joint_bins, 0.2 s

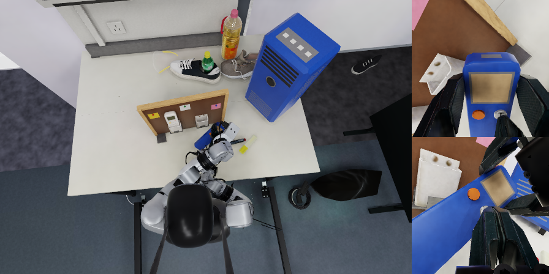R joints -10 -14 46 -20 1 28 -68, 308 -93 106, 95 -27 12, -30 -89 35, 0. L joints -80 -26 -25 41 -38 80 58, 349 -109 122, 80 3 -61, -42 -69 -59, 46. Camera 28 -39 1004, 31 -2 -95, -7 -100 -1

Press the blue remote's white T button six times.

128 128 128 128 128 128 128 0 128 128 128 128 128 128 128 0
